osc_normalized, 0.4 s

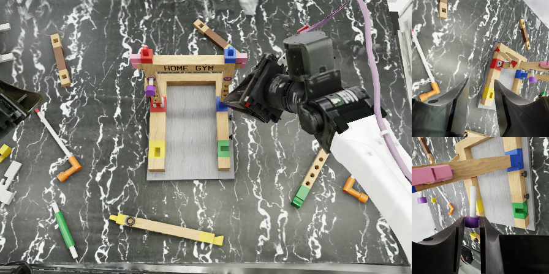R 363 -81 187, 50 50 -70, -19 -73 -66, 18. L 318 280 238, 82 -9 -57, 33 -74 59, 29. Camera 61 -27 803, 34 0 -94, 4 -100 2

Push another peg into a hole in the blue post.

[-0.004, 0.004, 0.000, -0.003, -0.004, 0.001, 0.91, 0.000, 0.000, 0.000, 0.000, 0.000, 0.000, 0.36]
